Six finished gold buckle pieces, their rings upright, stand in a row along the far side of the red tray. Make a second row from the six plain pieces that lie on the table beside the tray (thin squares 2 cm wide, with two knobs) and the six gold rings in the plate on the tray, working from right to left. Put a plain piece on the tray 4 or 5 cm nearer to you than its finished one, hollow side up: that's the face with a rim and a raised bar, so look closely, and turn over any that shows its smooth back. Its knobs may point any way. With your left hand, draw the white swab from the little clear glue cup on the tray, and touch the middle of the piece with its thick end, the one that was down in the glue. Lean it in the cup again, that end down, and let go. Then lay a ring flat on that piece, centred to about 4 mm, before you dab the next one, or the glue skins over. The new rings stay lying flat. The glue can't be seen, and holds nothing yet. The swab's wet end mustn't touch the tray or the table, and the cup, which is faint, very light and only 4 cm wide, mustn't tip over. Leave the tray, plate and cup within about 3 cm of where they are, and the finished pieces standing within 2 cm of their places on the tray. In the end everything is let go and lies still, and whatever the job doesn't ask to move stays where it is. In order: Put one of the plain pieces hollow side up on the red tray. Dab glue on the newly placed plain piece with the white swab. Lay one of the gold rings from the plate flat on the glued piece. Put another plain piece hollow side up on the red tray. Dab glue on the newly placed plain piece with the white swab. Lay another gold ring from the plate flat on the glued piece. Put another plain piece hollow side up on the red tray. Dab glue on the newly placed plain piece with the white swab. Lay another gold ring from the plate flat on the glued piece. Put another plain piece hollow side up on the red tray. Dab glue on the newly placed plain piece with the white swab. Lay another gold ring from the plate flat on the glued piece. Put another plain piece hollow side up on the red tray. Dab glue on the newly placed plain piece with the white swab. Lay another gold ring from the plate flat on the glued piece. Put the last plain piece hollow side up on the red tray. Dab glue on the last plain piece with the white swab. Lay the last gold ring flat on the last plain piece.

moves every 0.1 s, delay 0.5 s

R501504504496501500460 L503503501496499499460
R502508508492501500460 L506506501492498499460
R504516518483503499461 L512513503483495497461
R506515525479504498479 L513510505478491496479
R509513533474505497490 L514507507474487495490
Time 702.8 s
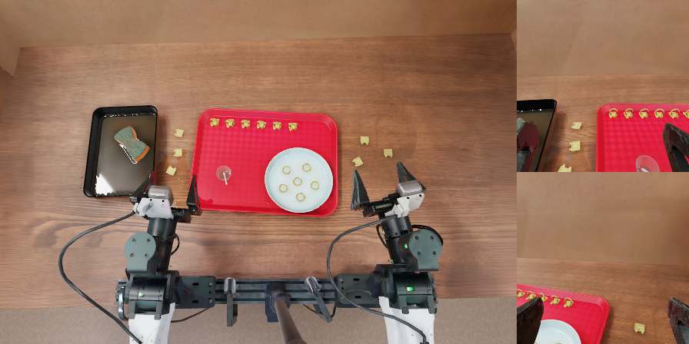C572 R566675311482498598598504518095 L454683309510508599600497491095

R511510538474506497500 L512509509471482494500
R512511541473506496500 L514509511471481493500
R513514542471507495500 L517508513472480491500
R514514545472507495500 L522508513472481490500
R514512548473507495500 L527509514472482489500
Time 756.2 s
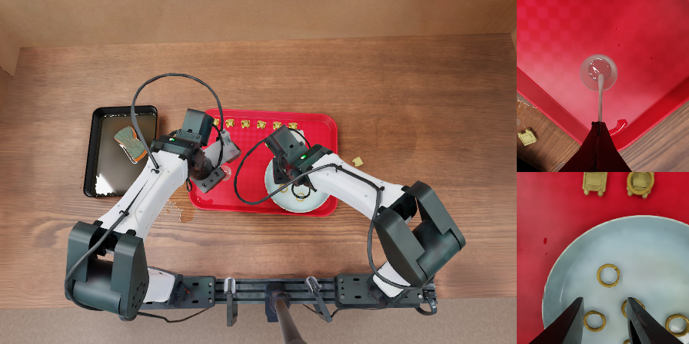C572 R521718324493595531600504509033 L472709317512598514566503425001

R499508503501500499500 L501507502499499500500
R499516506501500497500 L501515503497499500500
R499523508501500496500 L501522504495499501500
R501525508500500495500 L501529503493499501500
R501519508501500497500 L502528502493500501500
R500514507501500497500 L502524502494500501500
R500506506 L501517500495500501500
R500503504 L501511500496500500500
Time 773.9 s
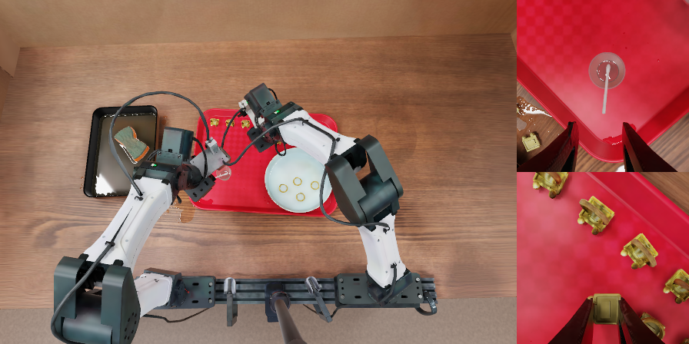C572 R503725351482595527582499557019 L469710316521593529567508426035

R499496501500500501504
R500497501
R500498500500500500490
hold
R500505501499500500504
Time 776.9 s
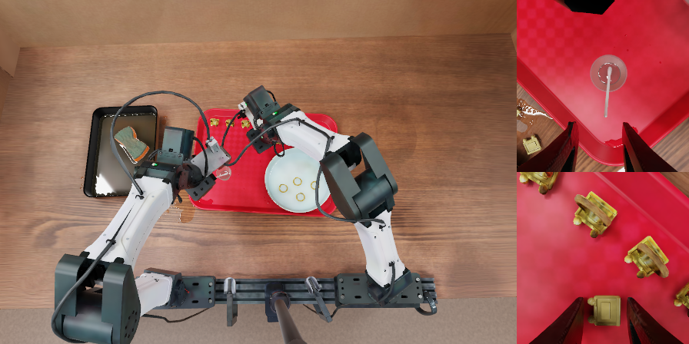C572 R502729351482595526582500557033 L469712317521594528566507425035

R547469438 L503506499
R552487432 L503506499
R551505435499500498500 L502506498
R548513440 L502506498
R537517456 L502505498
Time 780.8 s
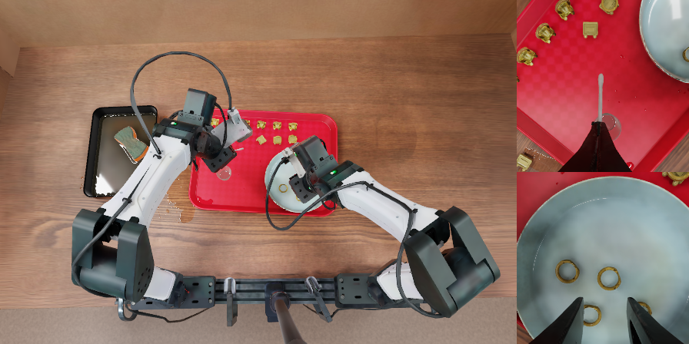C572 R529718316481594529582499558033 L487703333531593520559498419001

L503495512503497501500
L503493509503497501500
L503492509503498500500
L503493508502498500500
L503493508502498500500
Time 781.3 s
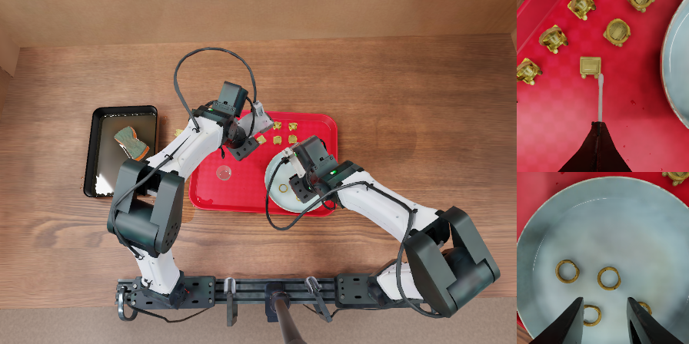C572 R529718316481594529582499558033 L495717341528594519561498421001

L502494507
L501497503
hold
hold
hold
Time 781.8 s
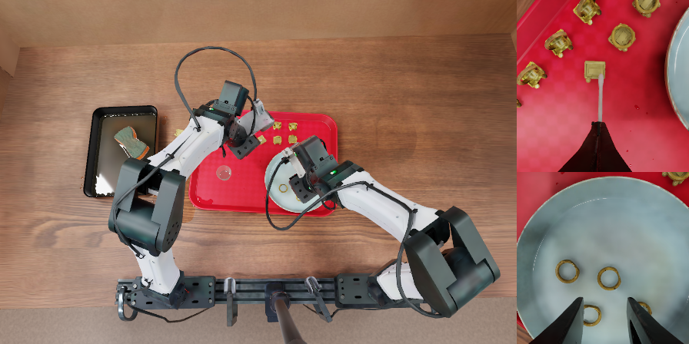C572 R529718316481594529582499558033 L496715343528594521562499421001

hold
hold
L500506500
L500511501499500501500
L500514501
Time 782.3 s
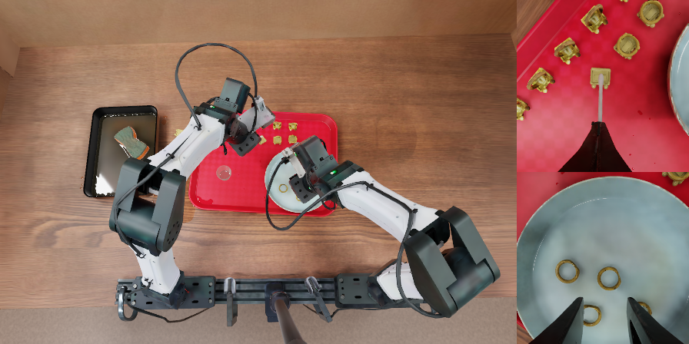C572 R529718316481594529582499558033 L496715344527594522563500422001

L499514501499500502500
L500510502
L500509502
L500506502
L500504500
L499504499
L499504499
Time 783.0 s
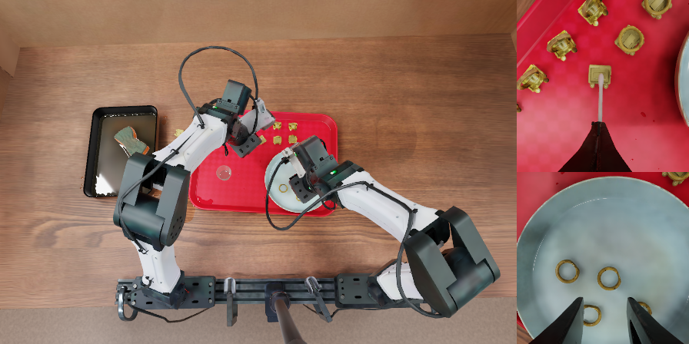C572 R529718316481594529582499558033 L496719344525595520563499422001

L499504499
L499504499
L499504498
L498504497
L498503497
L498503496
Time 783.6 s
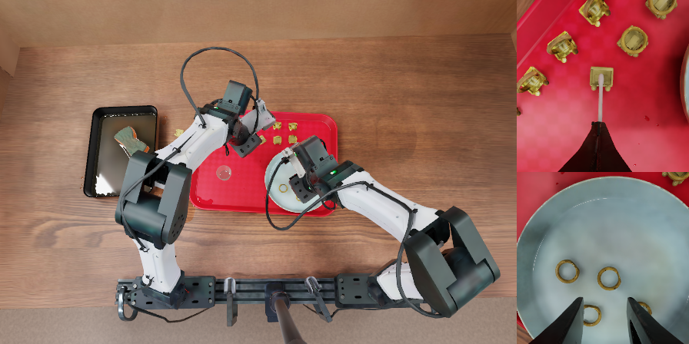C572 R529718316481594529582499558033 L496720345526594521563500422001

L499503496
L498503497
L498503497
L499503497
R499508502499500499500 L499494498500500500500
R498516505 L500486500502500499500
R498525505498500497500 L501467501506500497500
R499532503495500496500 L502449503509500495500
R500529501495500496500 L497432497508500495500
R500524501496500496500 L493422493506500495500
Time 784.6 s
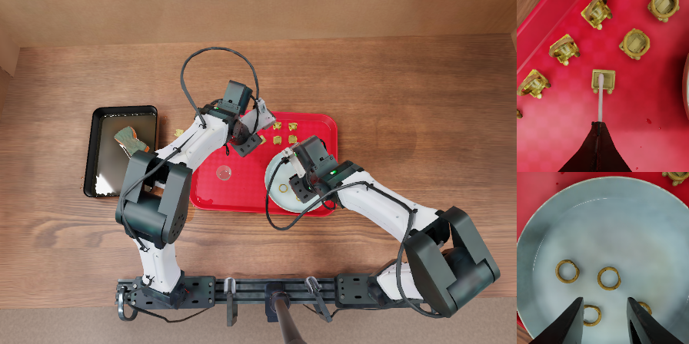C572 R528718317480593530582499558033 L496720345526594522563501422001

R501515500498500497500 L479429481502500497500
R501510500 L470437474502501497500
R501507500 L459458466501501500500
R502507499 L455478458501502503500
R502507499 L460509459501503505500
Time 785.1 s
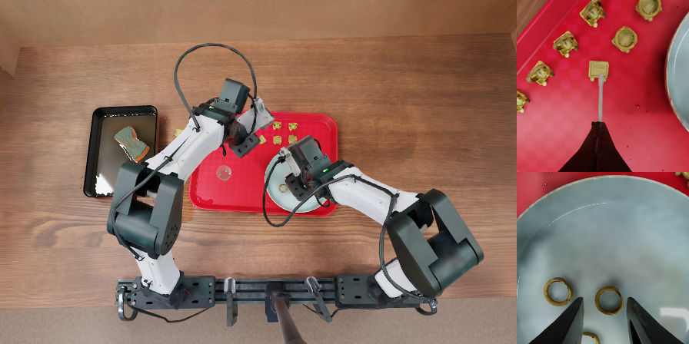C572 R527725319481594528582499558033 L494710339525595519563499422001

R502508499 L466527466503503506500
R501506499 L476527480504503505500
R500504499 L483518488504502504500
L491502499506501502500
L495493503506501501500
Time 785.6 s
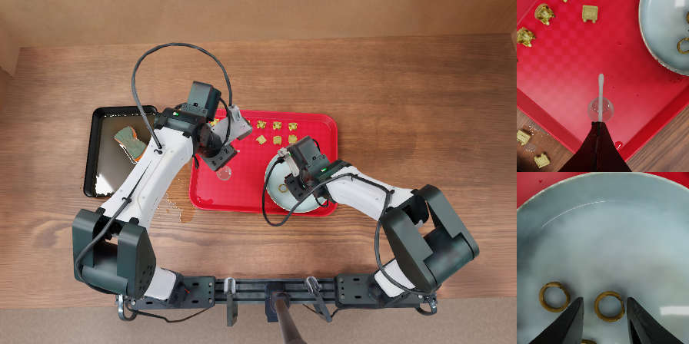C572 R527726319482594528582499558033 L478700323521597514564497423001

L497488507506501500500
L498487507506500499500
L498487507505500499500
L498488507505500499500
L499490506504500499500
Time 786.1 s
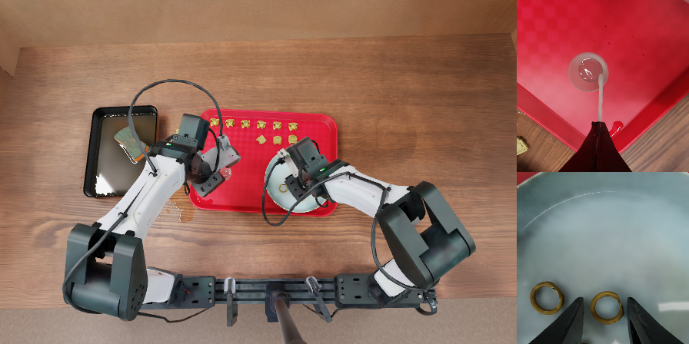C572 R528728319484595527582498557033 L472711315516598513563500422001

L500492505503500499500
L500494504
L501496503
L501497503
L501497503
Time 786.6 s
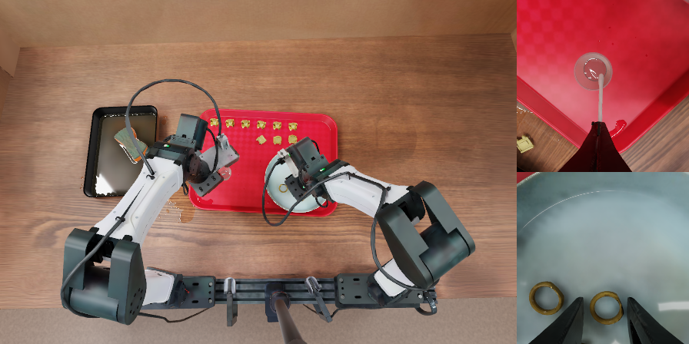C572 R528728319484595527582498557033 L472710316516597516563502422001

L501497503
L501497503
L501498502
hold
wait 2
L501508502499500500500
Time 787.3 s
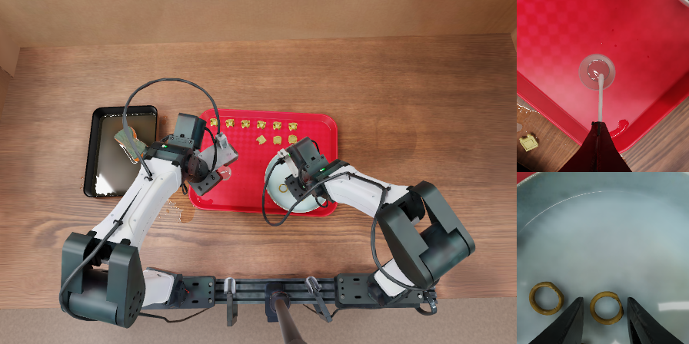C572 R528728319484595527582498557033 L471709317517597517563503422001

L501515503497500501500
L501523503495500502500
L500531501492500502500
L500529500492500502500
L500526499493500502500
L500518498495500502500
L499512498496500502500
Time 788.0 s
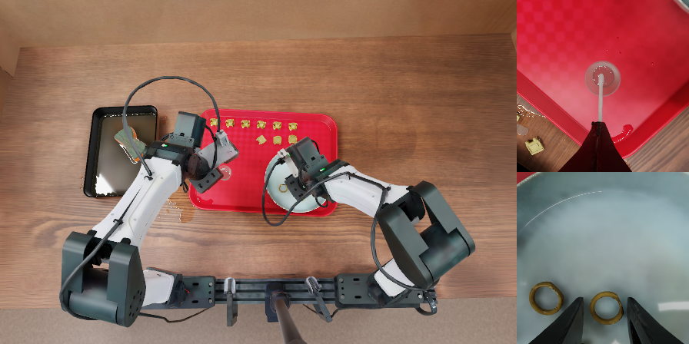C572 R528728319484595527582498557033 L472710319517597518563504422001

L499509497497500501500
L499509497497500501500
L499509497497500501500
L499509496497500501500
L499508497497500501500
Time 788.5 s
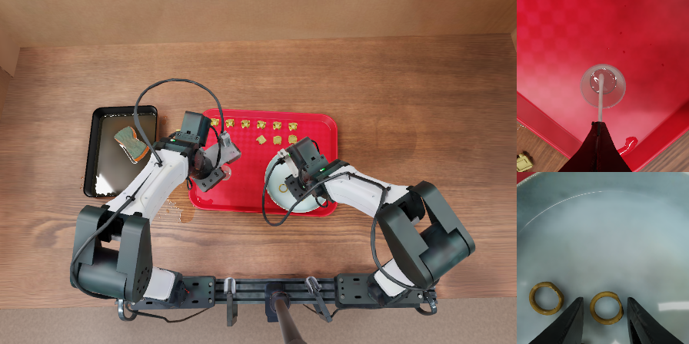C572 R528728319484595527582498557033 L472716320516598514563501422001

L499505497
L499504498
L500502499
hold
hold
hold
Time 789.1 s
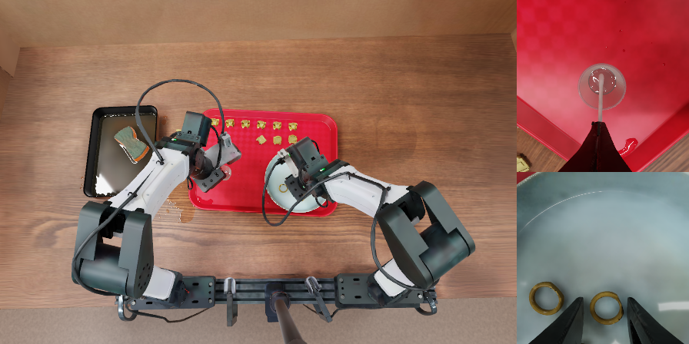C572 R528728319484595527582498557033 L472718319515598512563499422001

hold
R500499501500500501479 L500500499500500501535
R500499501500500501479 L500500499500500501535
R500499500499500500489 L500500499500500500520
R500500500500500500490
R500499501500500500490
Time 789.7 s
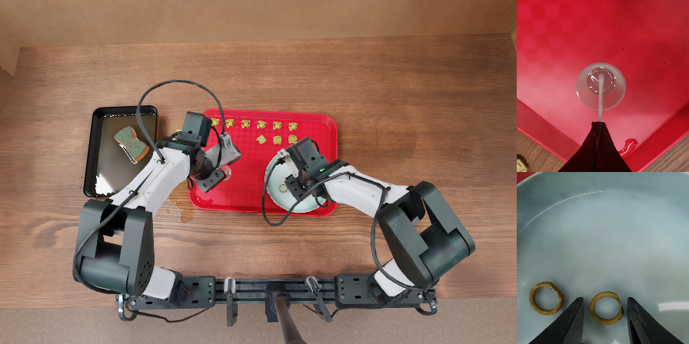C572 R528728319484595527582498557033 L472718319515598511563499422001

hold
R499492502502500502490 L501491502503500499500
R497485504504500503490 L501482504507500498500
R497468503506500504490 L498462504507502497500
R497451503508500506490 L494444503507503496500
R490436513507500506490 L482435516504511495500
R482431523505500506490 L471432532504517493500
R470446538502500504490 L457453544504528494500
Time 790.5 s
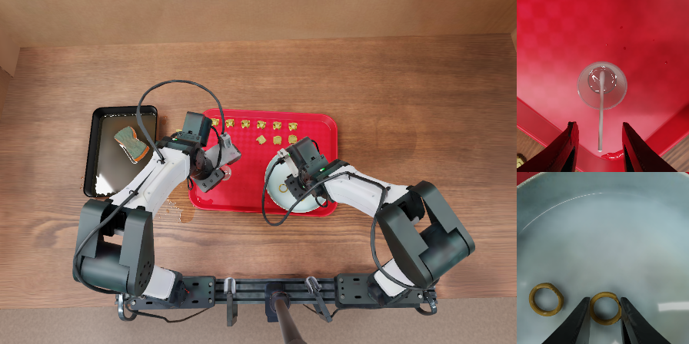C572 R528728319484595527582498557024 L472718320515598512563500422035

R462462548500500502490 L450479548504538495500
R458492552497500499490 L451514542504541497500
R459512550495500498490 L456533537506541497500
R465530539496500498490 L470549525507533498500
R471540530497500499490 L480557521509526498500
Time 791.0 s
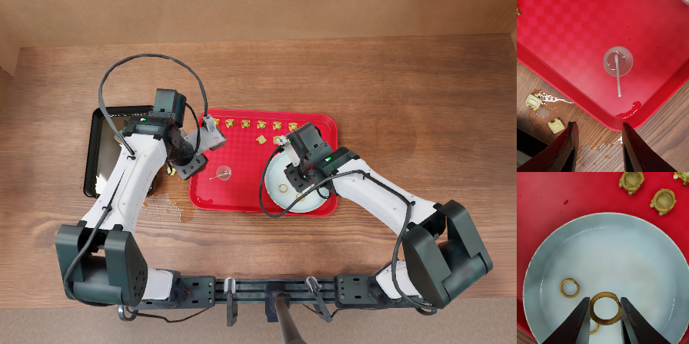C572 R523707325480593531582498557023 L461695326519598511556498417035

R480536517 L491547509506518498500
R486527511 L497540497500513497500
R491511505 L500523494499508497500
R492501503 L502512495499505496500
R493498501 L503506495499503496500
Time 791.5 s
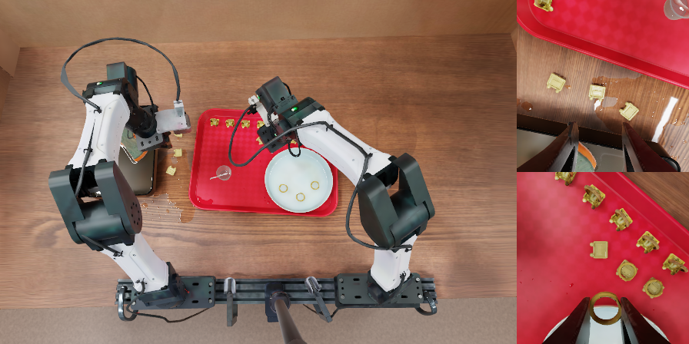C572 R508712346483595527581499558023 L441709342522597510520505402035

R494499500 L503505496499502496500
R494500500 L503505495498501497500
R495500499 L503505495498501497500
R496500499 L503505496498500497500
R498501500 L502504496
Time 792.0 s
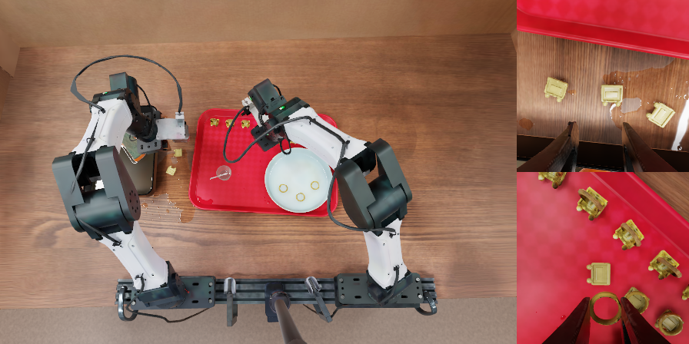C572 R506719349483595525581499558023 L440718343523597509510506401035

L501502497
hold
hold
hold
hold
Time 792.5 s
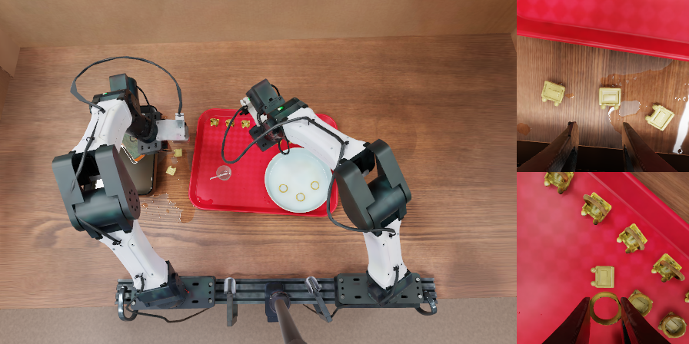C572 R505719349483595526582499558023 L440719342526596507509505401035

R498507502 L502507499499500499500
R496514504 L505514498497501497500
R496521503 L507522497495501495500
R497523502498500500490 L508525498495501494500
R497519501 L508520500497501495500
R498515501 L506514502499501496500
R499508500 L504508502
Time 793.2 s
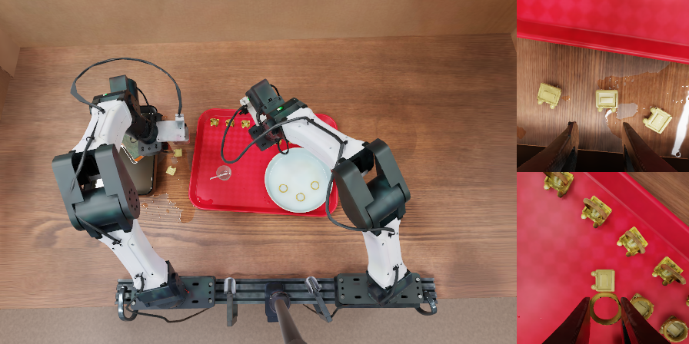C572 R504720350482595527582499557023 L441721341527596506509503400035

R499502500 L503506502500501498500
L502505501
L502504501499500499500
L501504501
L501506501
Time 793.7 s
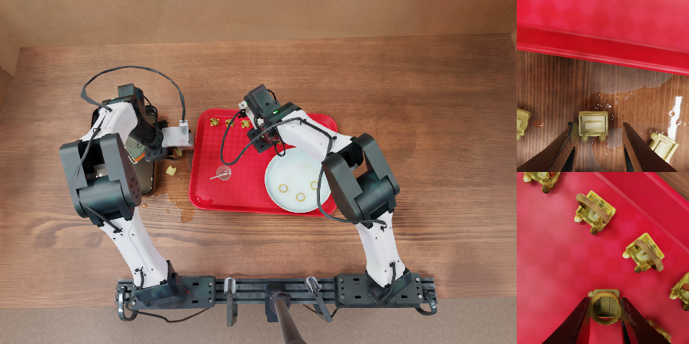C572 R503728351482595525582500557023 L443729340533594499509496400035

L500506501
L500505500
L500505500
L500506500
L500505500
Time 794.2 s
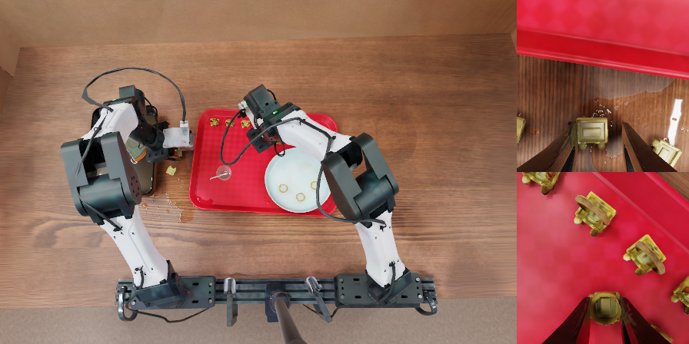C572 R503728351482595526582500557023 L444730340535594499508496400035

L500505500
L500505500
L500505500
R500500500500500500514 L500505500499500501477
R500500500500500500512 L500505500499500501477
R500500500500500500508 L500505497498500501489
L499505496497500501493
L500505496497500501493
L500505496497500501493
R499491501501500501500 L500496499500500501490
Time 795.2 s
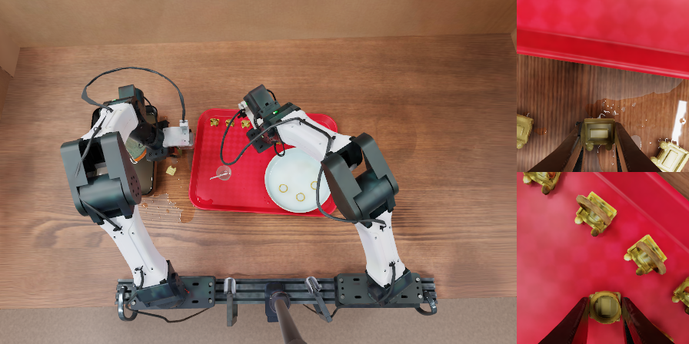C572 R503728351482595525582500557034 L444730341535594501509498400020

R498482503503500502500 L499488502502500502490
R500464498504501503500 L501470500504500502490
R503446493506501503500 L504452498506500502490
R512441472506504503500 L523441504504499501490
R521447452506506502500 L541435514504499502490
R531471432502508500500 L562449523505498501490
R536490427500510498500 L572463527506495501490
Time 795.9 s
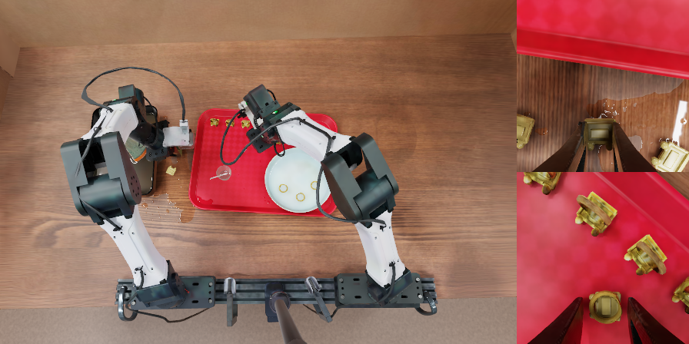C572 R503728350483595524582500557034 L444730341535594501509497400020

R537506430499512498500 L574471525506493501490
R536515436499512500500 L575474527506491500490
R529518454500511501500 L570485526506491500490
R523519468499509500500 L564499523505490500490
R515511484500506500500 L542512515503491501490
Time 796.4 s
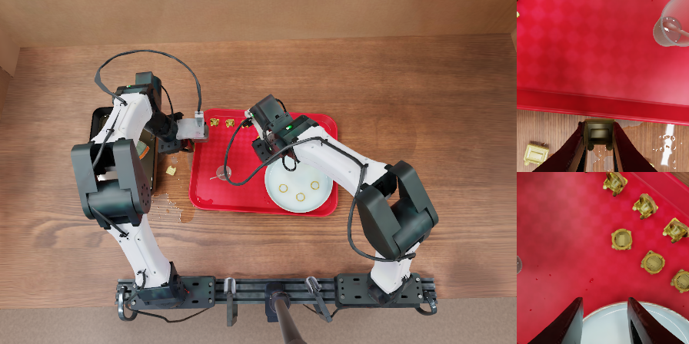C572 R509711331481594528584501554034 L462719341535594495505493400020

R512505492501504499500 L524516511502492501490
R509499497502503500500 L509511509502494501490
R508498498503502499500 L501509504500495502490
R509499497503501499500 L499504501500497502490
R509499497 L499498501
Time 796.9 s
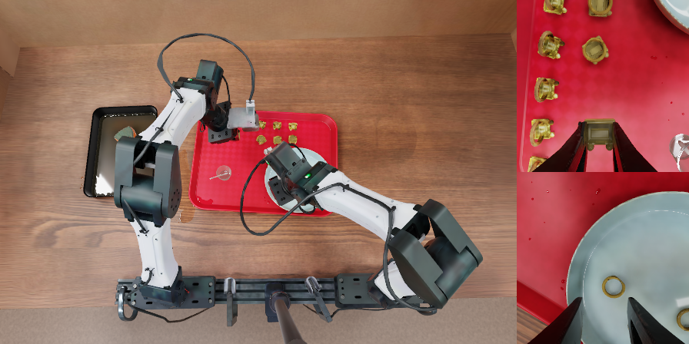C572 R517718312483595527589504546034 L490720348535594502508499400020

R507499498 L499495502
R504500499 L499494502
R503501500 L499493502
L499493502
L499493503
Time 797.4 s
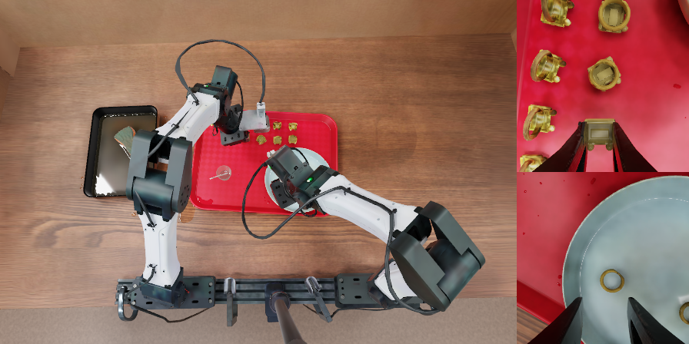C572 R519718312483594528590503544034 L493725350535594504512499401020

L500493503
L500493502
L501493502
L501493502
L501493502
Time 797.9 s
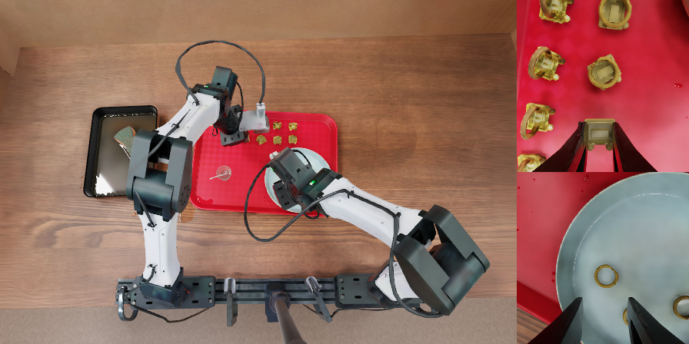C572 R520718311484594529590502544034 L492725350534594504513499401020

L501493502
L501493502
L501494502
L501497501
hold
hold
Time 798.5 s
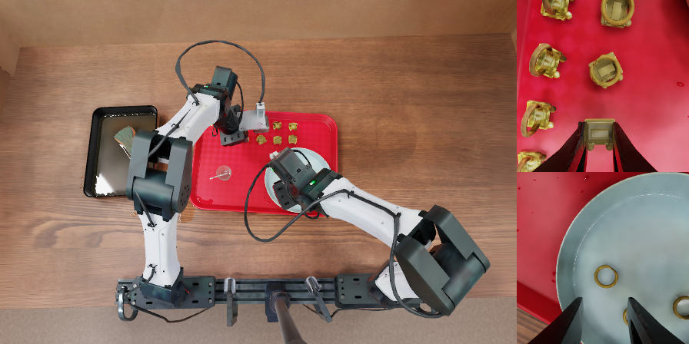C572 R520718311483594530590502544034 L492725350533594504514500401020

hold
L500506501
L500512501499500500490
L500517501
L499522499497500501490
L499522497496500502490
L498522494495500502490
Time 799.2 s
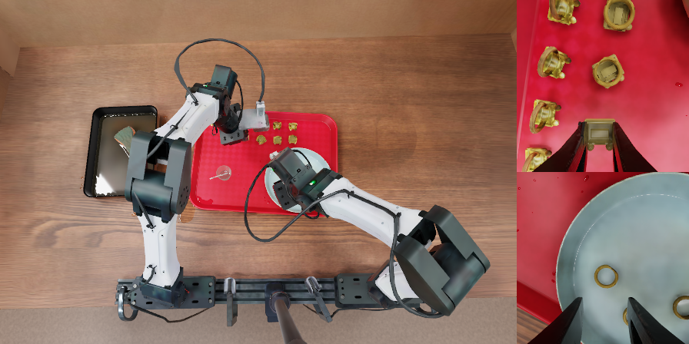C572 R520718311483594530590502544034 L492724351534594506514501401020

L498522494494500502490
L498522494494500502490
L498522494494500502490
L498521494495500502490
L499516496496500501490
